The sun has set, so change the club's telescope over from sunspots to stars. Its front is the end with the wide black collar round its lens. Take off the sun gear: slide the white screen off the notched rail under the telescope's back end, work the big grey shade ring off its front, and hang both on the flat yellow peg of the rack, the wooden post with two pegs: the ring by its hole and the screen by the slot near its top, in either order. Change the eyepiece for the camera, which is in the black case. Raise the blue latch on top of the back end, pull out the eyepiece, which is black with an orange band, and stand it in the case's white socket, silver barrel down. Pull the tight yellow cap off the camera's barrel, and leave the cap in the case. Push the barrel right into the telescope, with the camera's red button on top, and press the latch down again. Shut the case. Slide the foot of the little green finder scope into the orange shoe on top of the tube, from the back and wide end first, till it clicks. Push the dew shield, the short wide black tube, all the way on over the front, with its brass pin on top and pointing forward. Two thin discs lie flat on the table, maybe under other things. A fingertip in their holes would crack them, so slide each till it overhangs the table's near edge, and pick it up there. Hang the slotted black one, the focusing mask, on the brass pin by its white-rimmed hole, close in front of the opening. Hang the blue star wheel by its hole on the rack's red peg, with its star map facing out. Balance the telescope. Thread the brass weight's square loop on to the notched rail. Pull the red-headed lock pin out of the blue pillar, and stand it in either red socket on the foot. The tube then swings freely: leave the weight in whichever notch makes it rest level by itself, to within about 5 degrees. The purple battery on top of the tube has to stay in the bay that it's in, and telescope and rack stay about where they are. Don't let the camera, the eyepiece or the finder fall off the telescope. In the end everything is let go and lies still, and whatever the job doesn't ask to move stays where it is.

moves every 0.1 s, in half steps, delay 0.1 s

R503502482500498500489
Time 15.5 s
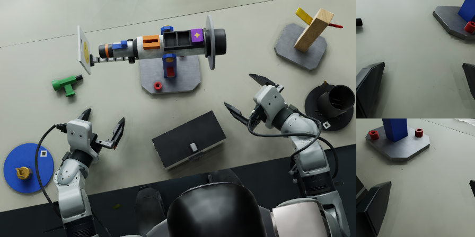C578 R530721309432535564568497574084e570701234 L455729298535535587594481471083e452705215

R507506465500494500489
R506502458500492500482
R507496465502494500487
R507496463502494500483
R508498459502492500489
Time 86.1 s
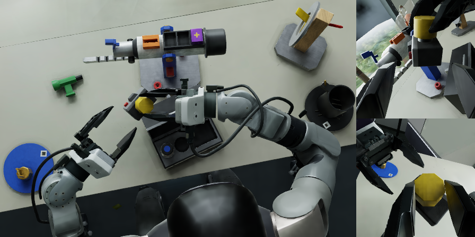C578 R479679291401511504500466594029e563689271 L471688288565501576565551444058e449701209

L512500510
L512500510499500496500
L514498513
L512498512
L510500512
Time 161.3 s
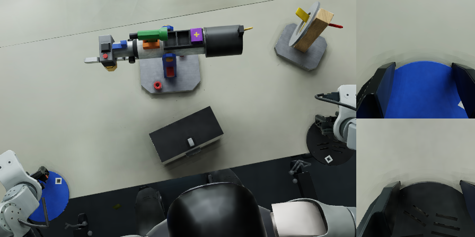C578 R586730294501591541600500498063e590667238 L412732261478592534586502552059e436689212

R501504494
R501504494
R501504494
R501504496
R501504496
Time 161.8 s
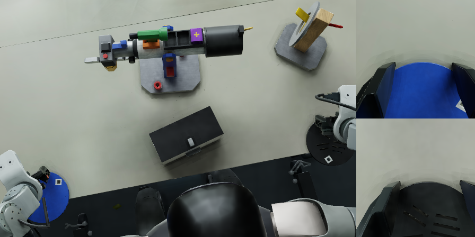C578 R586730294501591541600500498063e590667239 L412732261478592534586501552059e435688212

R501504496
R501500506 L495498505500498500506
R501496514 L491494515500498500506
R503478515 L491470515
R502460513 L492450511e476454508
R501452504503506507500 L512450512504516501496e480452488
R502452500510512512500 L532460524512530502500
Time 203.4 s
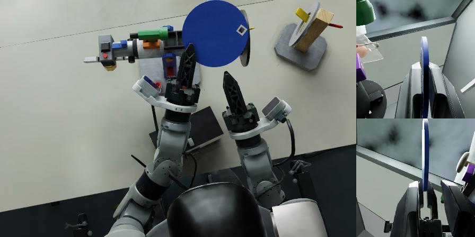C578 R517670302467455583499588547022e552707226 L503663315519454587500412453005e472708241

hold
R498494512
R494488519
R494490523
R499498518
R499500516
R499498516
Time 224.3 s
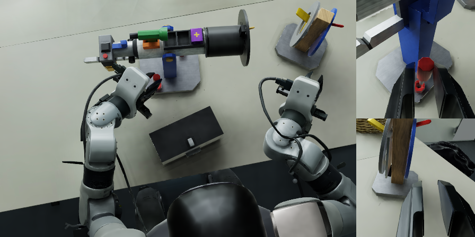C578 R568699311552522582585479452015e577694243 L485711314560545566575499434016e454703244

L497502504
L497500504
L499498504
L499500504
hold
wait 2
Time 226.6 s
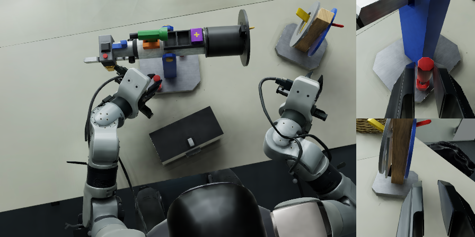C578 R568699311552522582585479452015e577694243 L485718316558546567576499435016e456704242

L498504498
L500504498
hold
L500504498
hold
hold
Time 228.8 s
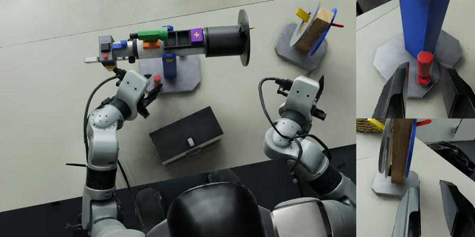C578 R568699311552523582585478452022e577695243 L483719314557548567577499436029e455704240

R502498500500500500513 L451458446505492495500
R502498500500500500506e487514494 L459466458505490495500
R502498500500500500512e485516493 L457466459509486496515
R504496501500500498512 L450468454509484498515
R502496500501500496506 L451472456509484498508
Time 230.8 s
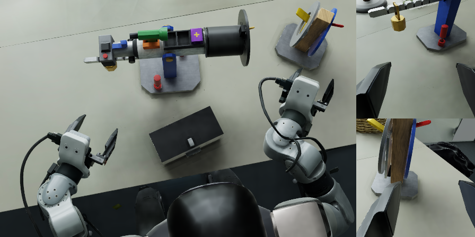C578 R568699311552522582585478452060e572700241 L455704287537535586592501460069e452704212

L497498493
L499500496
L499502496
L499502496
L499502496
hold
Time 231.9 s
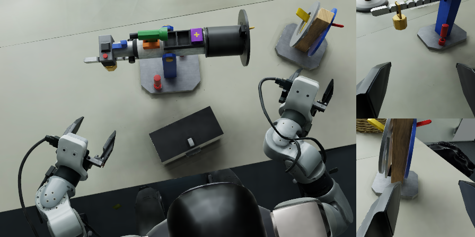C578 R568699311552522583585478452060e571700241 L455704286537535586592501460069e452704211

hold
hold
hold
hold
hold
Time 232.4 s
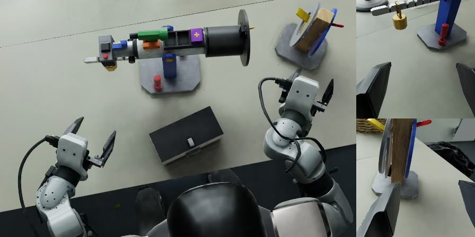C578 R568699311552522583585478452060e571700241 L455704286537535586592501460069e452704211

hold
hold
hold
hold
hold
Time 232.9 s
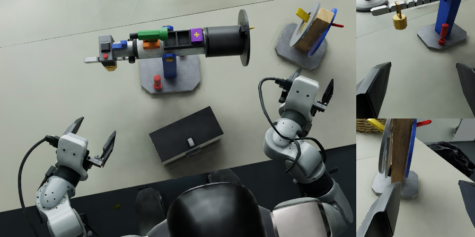C578 R568699311552522583585478452060e571700241 L455704286537535586592501460069e452704211

done
